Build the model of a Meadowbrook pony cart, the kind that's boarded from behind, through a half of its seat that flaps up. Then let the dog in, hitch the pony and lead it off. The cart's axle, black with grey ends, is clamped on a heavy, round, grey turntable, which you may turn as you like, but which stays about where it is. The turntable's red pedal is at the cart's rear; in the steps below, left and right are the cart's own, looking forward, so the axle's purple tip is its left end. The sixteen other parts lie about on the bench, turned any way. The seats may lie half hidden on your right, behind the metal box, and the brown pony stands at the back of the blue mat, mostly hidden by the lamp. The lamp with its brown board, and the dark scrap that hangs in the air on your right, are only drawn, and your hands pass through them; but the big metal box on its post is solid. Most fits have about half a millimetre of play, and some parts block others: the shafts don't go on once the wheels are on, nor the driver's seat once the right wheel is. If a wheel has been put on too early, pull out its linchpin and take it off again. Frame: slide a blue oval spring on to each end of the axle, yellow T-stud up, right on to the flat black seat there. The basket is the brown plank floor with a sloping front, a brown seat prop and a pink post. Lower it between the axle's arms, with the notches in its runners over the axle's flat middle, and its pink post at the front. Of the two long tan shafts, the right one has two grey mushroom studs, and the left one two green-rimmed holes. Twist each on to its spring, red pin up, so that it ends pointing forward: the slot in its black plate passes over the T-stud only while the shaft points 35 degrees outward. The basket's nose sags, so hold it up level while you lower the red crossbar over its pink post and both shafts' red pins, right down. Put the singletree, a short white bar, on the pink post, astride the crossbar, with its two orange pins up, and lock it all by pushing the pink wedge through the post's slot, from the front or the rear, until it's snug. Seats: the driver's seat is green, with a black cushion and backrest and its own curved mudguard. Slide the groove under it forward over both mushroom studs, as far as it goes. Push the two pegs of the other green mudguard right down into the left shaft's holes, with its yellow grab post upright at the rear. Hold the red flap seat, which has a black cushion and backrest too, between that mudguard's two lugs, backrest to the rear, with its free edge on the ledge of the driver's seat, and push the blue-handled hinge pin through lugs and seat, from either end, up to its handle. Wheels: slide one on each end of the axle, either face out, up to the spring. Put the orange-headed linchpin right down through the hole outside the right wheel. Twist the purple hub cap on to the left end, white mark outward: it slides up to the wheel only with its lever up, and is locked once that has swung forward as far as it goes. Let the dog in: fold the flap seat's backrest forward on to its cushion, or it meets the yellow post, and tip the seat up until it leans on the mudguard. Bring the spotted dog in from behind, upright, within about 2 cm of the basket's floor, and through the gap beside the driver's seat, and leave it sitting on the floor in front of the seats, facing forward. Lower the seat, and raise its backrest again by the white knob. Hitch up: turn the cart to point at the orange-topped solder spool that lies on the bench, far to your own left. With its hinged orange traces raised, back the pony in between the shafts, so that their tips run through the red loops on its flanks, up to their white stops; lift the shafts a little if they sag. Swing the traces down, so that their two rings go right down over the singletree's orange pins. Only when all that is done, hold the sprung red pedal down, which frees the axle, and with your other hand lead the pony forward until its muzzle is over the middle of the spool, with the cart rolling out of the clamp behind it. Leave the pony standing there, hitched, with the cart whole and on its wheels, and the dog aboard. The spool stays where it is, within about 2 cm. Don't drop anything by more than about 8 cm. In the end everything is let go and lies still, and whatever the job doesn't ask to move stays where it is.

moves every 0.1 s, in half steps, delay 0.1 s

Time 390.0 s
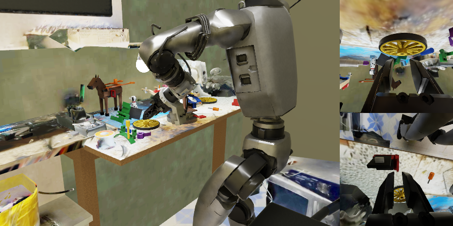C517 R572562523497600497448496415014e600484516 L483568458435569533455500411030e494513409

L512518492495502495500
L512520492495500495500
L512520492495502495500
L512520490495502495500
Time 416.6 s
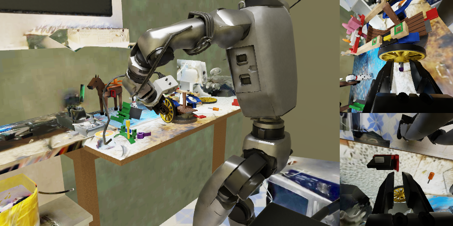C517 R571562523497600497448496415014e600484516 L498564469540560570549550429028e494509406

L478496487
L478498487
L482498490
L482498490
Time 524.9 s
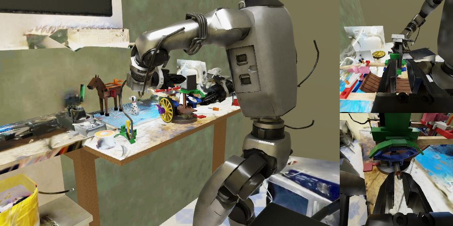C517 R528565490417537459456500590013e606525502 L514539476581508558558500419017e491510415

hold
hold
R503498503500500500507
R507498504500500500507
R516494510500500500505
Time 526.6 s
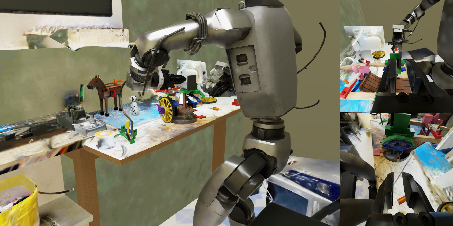C517 R541558498428549451441495581015e610511508 L514539476581508558558500419017e491510415

R517482524510484492500
R519482527512482490500
R518482529514480491500
R515488524511488494500
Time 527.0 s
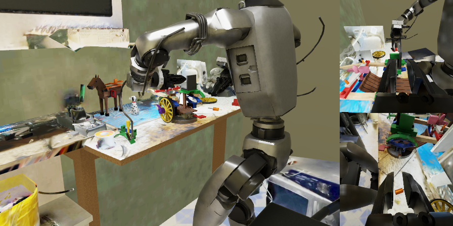C517 R545555501438556446431494572015e610507510 L514539476581508558558500419017e491510415

R515490526513484495500
R518488529516478493500
R518490532518478494500
R521494533518474494500
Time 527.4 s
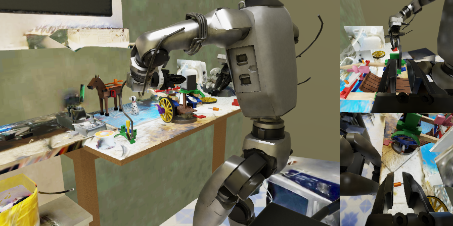C517 R548554503447562442422492563015e608505512 L514539476581508558558500419017e491510415

R521494533520470494500
R516496530517478496500
R519500527517476496500
R520500529519470496500
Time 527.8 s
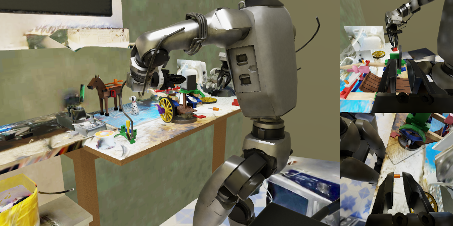C517 R550553507458568440414490549015e606504513 L514539476581508558558500419017e491510415

R521500533522462494500
R523502534522462494500
R525502534522462494500
R527502535524462495500
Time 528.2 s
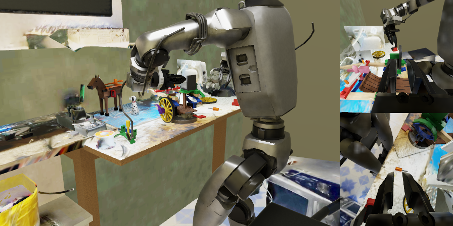C517 R553553510473576440404487527015e603505515 L514539476581508558558500419017e491510415

R526502532523460497500e477486513
R526502530523460497500e479480514
R531504527523460497500
R533506526521462496500
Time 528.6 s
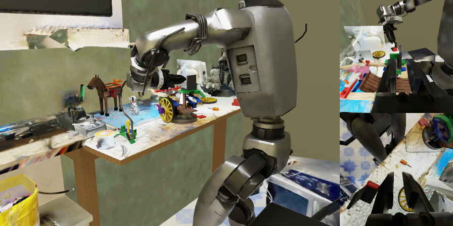C517 R558553515491584447401487496015e598504517 L514539476581508558558500419017e491510415

R531502527523462499500
R527500528522462501500
R527500526524460503500e492476507
R525500526523460505500e494472507
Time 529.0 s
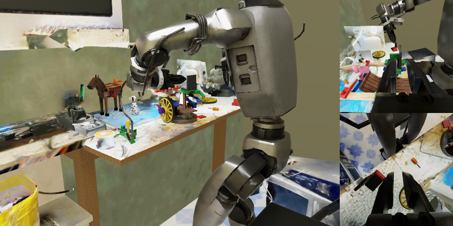C517 R562554518502589455404489474015e597503518 L514539476581508558558500419017e491510415

R530502521522460503500
R531506517518462502500
R519500514514474503500
R515498516515476505500
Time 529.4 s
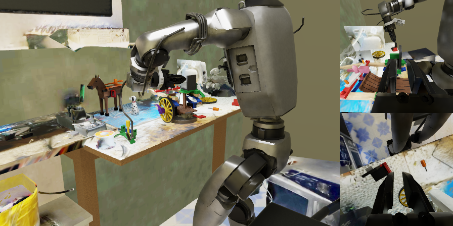C517 R567555520510594467414492450015e597500518 L514539476581508558558500419017e491510415

R515498517517476506500e506480499
R514496519517476506500e506478499
R517502518516476503500
R514508509513478505500
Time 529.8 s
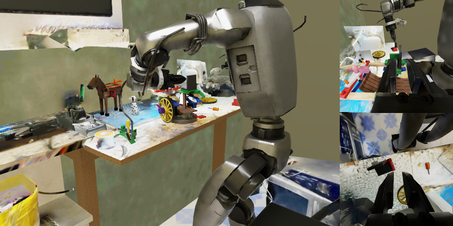C517 R569555522512597477423494437015e598498518 L514539476581508558558500419017e491510415

R510506512516478510500
R501500515512486509500
R499498516512490509500
R497502514512490511500
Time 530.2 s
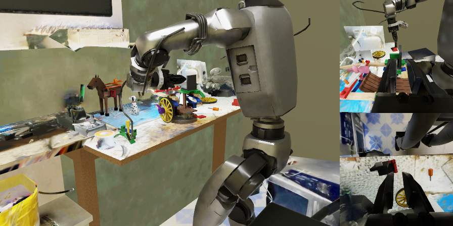C517 R572557522511598484432496427015e601500517 L514539476581508558558500419017e491510415

R500506510512490511500
R496504511512488513500
R496502511512488513500
R496500511510492510500e509490496
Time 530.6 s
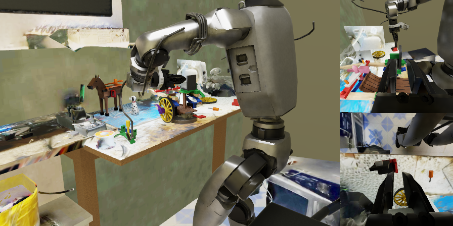C517 R572559522507599489438496422015e603501515 L514539476581508558558500419017e491510415

R497500514510494508500e509486498
R501504515511494506500
R501510506509492508500
R496506509510492510500
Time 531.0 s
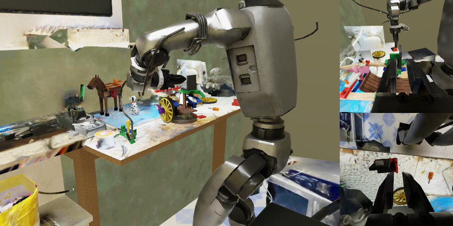C517 R573560522503600493442496419015e605501514 L514539476581508558558500419017e491510415

R496504511512492513500
R497504512512492513500e514490493
R497500514509494508500e509480498
R497496516507498504500
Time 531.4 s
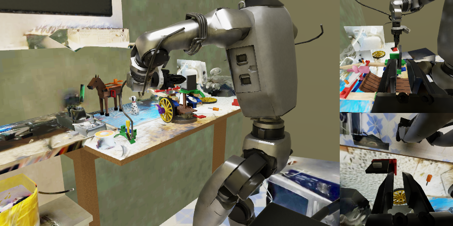C517 R573561522498600498448497415015e608502512 L514539476581508558558500419017e491510415

R496500507
R502498509
R502498509
R502498509
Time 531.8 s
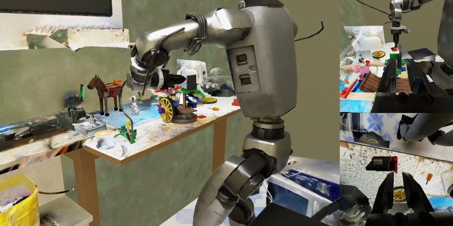C517 R572562522497600498449496414015e608500513 L514539476581508558558500419017e491510415

R502498509
R502498509
R502498509
R502498509
R502498509
R502498509
R502498509
R502496509
R502496509 L498500498e500500498
R502496509 L491504494499498506500e502500492
R502498511 L483510486499498512500e503502486
R502498511 L470520477498496520500e507502479
R502498511 L461526471495496525500e507504475
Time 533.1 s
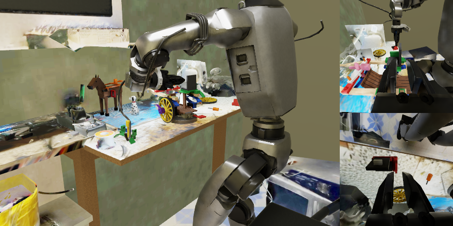C517 R572562522497600498449496414015e608500513 L512541474580512559559502419017e492511413

R502498509 L449530462491494531500e509502469
R502498509 L438534454486492536500e511498466
R502498509 L429536442481490541500e512496464
R502498509 L421538432477488542500e514492462
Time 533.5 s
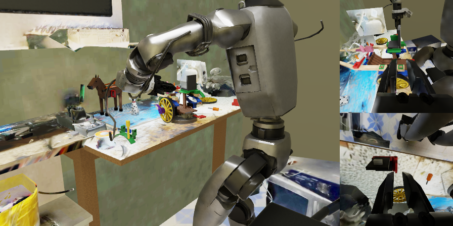C517 R572562522497600498449496414015e608500513 L504546467575528561562506421017e493511408

R502498509 L414536422470486543500e514488462
R502498509 L412532414466484542500e514486464
R502498509 L412524403463482541500e516482465
R502498509 L415516400461482539500e515480468
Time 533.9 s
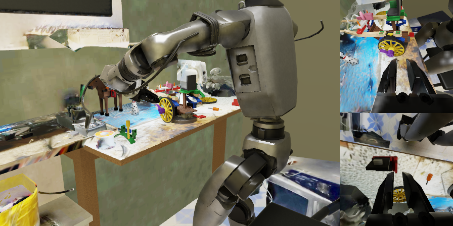C517 R572562522497600498449496414015e608500513 L490554453560555558566507425017e496510402

R502498509 L419508401460482534500e512480474
R502498509 L427500404463482531500e511480480
R502498509 L437494411466484525500e510480482
R501498506 L449490422469486522500e507482485
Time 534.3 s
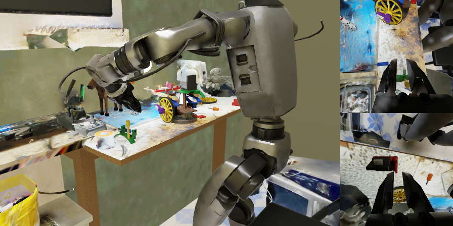C517 R572562522497600498449497414015e608500513 L477556434541578547573503432017e498507397

R501498506 L462490441476488515500e506486489
R501498506 L474492460483492511500e504488493
R503498507 L484494478490494506500e500492498
R503498507 L493496486493496503500
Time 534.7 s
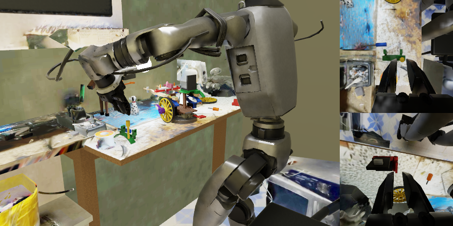C517 R572562522497600498449497414015e608500513 L472555427533585541576502435017e499505395

R503498507 L496498491
R502498509 L495498493
R500498508 L497498493
R500496508 L497498493
R501498506 L497498495
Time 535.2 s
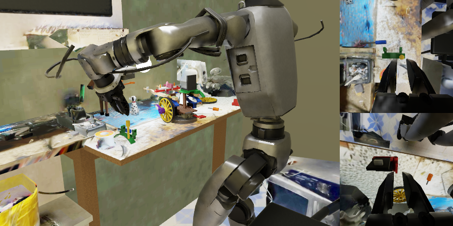C517 R572562522497600498449497414015e608500513 L472555426533586540576501435017e499505395

R503498507 L497498493
R503498507 L497498495
R503498507 L497498495
R503498507 L497498495
R503498507 L497498495
R502498509 L497498495
R500496508 L497498495
R500496508 L497498495
R500498508 L498506498500500502509
R501498506 L500512498500500500509
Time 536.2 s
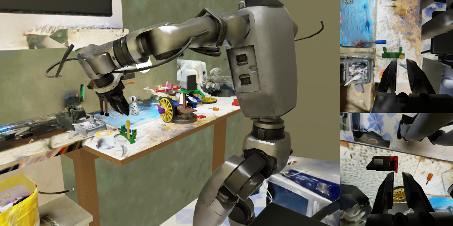C517 R572562522497600498449497414015e608500513 L472555426533586540576501435020e499505395

R501498506 L502516500500500500505
R501498506 L502516498
R501498506 L502516498
R503498507 L504516499
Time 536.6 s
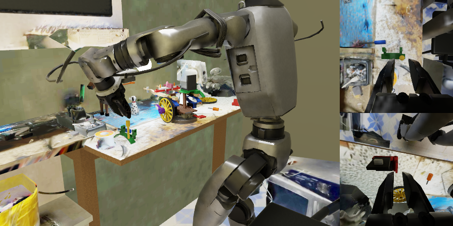C517 R572562522497600498449497414015e608500513 L472557427533585540576501435025e499506395

R503498507 L505514497
R501498506 L505512497
R503498507 L505512497
R503498507 L505514497e497492503
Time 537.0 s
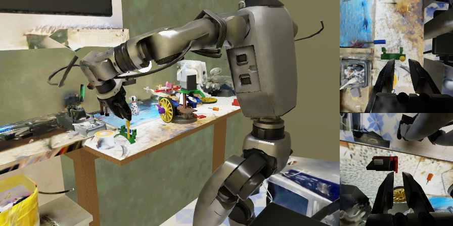C517 R572562522497600498449497414015e608500513 L472559427532586540577502436025e499507396

R501498506 L504512499e497492503
R500498508 L505510497
R502498509 L503510497
R500498508 L500506498
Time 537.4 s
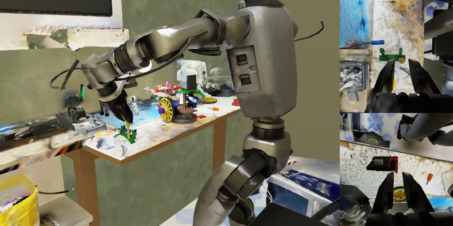C517 R572562522497600498449497414015e608500513 L473561427533586540576501435025e499507396

R501498506 L500506498
R501498506 L500508498
R501498506 L500510498
R503498507 L502510498
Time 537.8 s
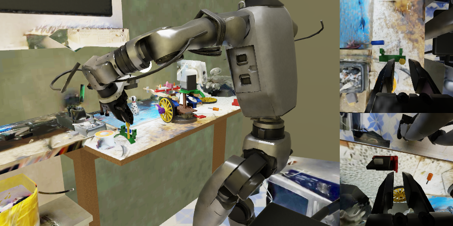C517 R572562522496600498449497414015e608500513 L474562428533585540576501435025e499507396

R503498507 L500508498
R501498506 L502508498
R501498506 L502508498
R501498506 L502506498
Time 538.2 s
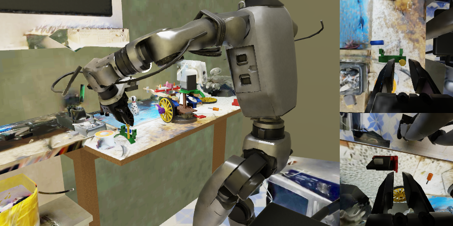C517 R572562522496600498449497414015e608500513 L473563428532586540576502435025e499508396

R501498506 L501506494
R503498507 L501504496
R501498506 L501502496
R501498506 L501502496
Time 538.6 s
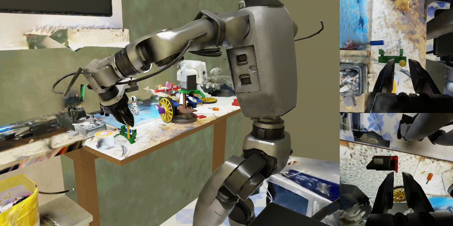C517 R572562522496600498449497414015e608500513 L474564428533585540576501435025e499508397

R501498506 L501502496
R501498506 L501502496
R503498505 L501502496
R501498504 L501502496
R501498506 L501502496
R501498506 L501502496
R501498506 L501502496
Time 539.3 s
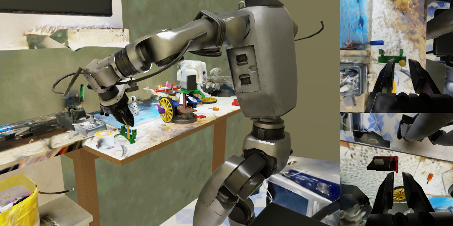C517 R572562522497600498449497414015e608500513 L474564428533586540576501435025e499508397

R501498506
R501498506
R501498506 L500500498500498500475
R501498506 L500500498500498500475
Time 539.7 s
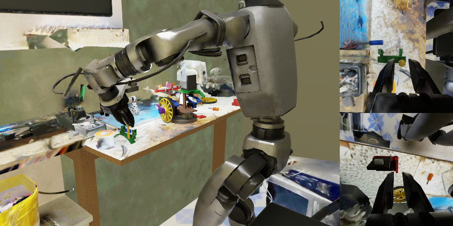C517 R572562522497600498449497414015e608500513 L474564428533586540576501435019e499508396

R501498506 L500498498500498500487
R501498506 L500498500500498500490
R501498506 L500498500500500500490
R501498506 L500498502500500500490
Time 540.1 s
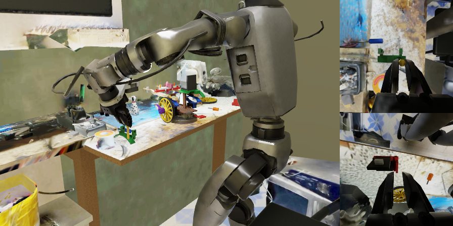C517 R572562522497600498449497414015e608500513 L474564427532586540577501436011e499508396

R501498504
R501498504
R499498506
R501498506
R501498504
hold
R501498504
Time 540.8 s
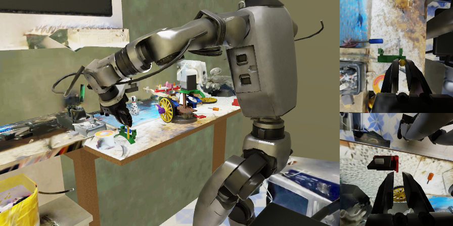C517 R572562523497600498448497414015e608500513 L474564427532586540577501436011e499507396

R501498504
R501498504
R501498504
R501498504
R501498504
R501498504
R501498504 L500488500
R501498504 L502476502
R501498504 L502468502
R501498504 L505468505
R501498504 L503476505
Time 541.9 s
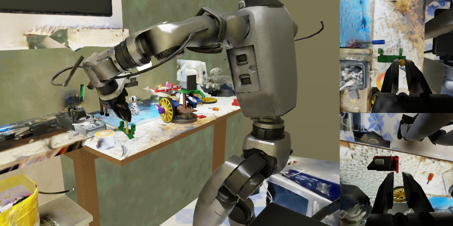C517 R572562523497600498448497414015e608500513 L473559428531587539577501436011e499504395

R501498504 L507478508503500497490
R501498504 L510478512
R501498506 L511472515503502497490
R501498504 L513472515
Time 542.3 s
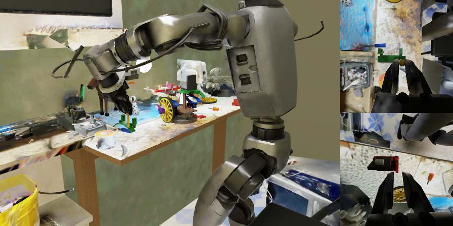C517 R572562523497600498448497414015e608500513 L475555429532586540576501435011e500500394

R501498504 L513472517503502495490
R499498506 L513470517
R501498504 L513472517503502495490
R501498504 L509474514
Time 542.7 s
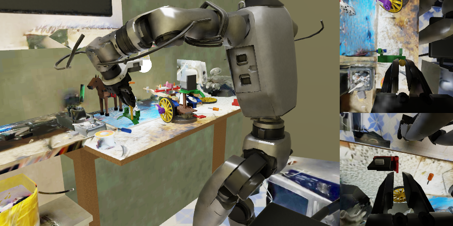C517 R572562523497600498448497414015e608500513 L476550431535585540576500435011e500497394

L513478517
R501498504 L512476519505502497490
R501498504 L516476522505502497490
R501498504 L516476522505502497490
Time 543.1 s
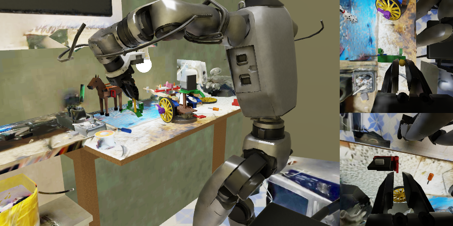C517 R572562523497600498448497414015e608500513 L479546434537584540575499433011e501494394

R501498504 L515474524503502497490
R501498504 L515476524503502497490
R501498504 L513476523505502497490
R501498504 L511480517
